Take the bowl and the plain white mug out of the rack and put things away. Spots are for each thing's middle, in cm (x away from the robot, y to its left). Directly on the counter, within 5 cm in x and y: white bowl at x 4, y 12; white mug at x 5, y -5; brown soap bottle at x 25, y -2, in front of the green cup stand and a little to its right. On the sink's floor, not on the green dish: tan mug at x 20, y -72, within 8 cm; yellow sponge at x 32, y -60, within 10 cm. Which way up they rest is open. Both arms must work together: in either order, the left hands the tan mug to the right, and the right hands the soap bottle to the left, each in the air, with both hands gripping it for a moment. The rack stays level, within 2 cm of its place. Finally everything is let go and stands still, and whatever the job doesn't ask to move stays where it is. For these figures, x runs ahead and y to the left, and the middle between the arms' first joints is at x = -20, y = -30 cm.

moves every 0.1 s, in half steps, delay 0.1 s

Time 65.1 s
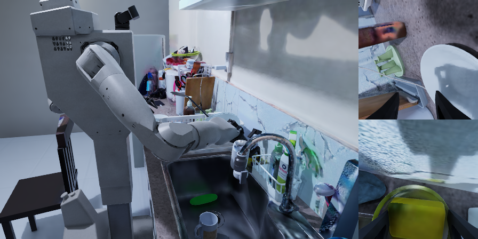C520 R593647514564576511534485407058e488587427 L460626642580560490444579523042e327601587

R502496500 L562448479509508479505e521522525
R500466500 L562448475507508479506e518518531
R498434500 L558448478509508481500
R500414500 L556452476511510481506
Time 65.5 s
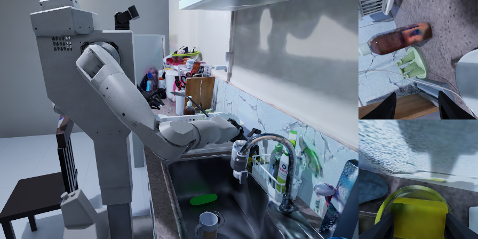C520 R592644514563577511534485407052e489586426 L471617638586550488455584531049e330605591

R506412499 L559448472511512479505
R500452498 L555450468513516480506e519514551
R498486500 L552452465515518482505e515508567
R496504499 L546458458518524484506
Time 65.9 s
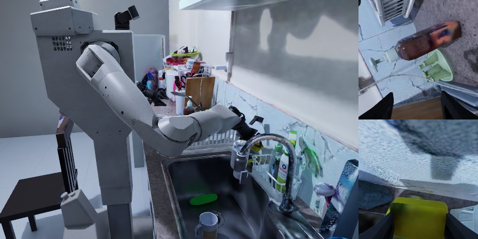C520 R594630514565575511533485407052e490582424 L482608631590539483470586540055e335609597

R494506501e509480493 L541462455520528485500
R496504501e509478491 L533466450522532485505e511488594
R502496498 L524474449526532490500e502472613
R508486497 L514482445527536494500e500460623
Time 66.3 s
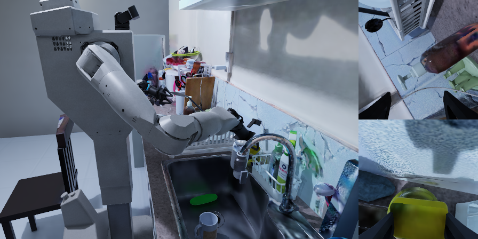C520 R592633514563577511535485407052e491580423 L489602623589534471487582555061e338609611

R502496498 L511488441529538494500e508458622
R496508499 L509488441529538494500e517458622
R494508501e507482495 L509488441529538494500e527458621
R498502502e509482495 L507486438529540494505e539456623
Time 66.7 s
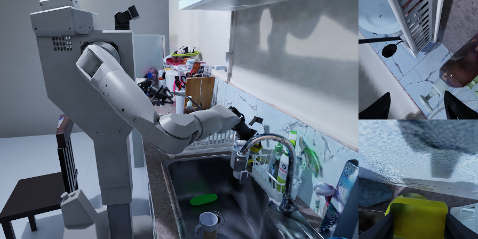C520 R593631514565576511534485407052e491580423 L490600614584537459501573568062e339603629

R504492499 L509488439529540494505e549454624
R506490499 L509486439529540494505e561450626
L509484439529542492500e574444630
R496506501 L511482437531544492500e590436634
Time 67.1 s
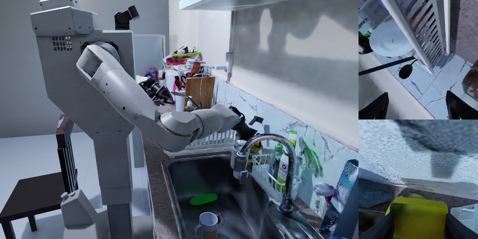C520 R594630514564576511534485407052e492578423 L491599603573543447520561577067e346595651

R496508499 L512484433534544491500e605426639
Re507484497 L512482429536546491500e625414643
Re509482495 L511482427536550491500e646396649
R504494499 L511482425538554489505e666376651
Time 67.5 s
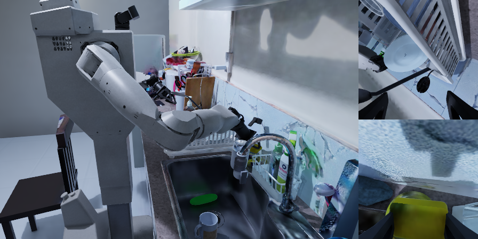C520 R593632514564576511534485407052e493577422 L492598595564548440535551579067e356588666

R504492501 L511484423542556488505e688354651
L513490427542560486507e698342640
R496506501 L512496433545564484505e697358620
R498504500 L514502443547568481507e685388592
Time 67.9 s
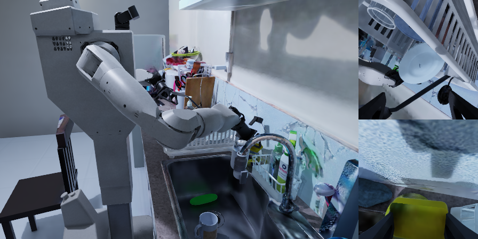C520 R593631514564576511534485407052e493576422 L493597585553554434552541575073e373578680

L515510452548572479505e672422567
L517516456550576477506e666446550
Re507486497 L518524460554582474505e668462539
Re507486497 L518530460559588472507e673470531
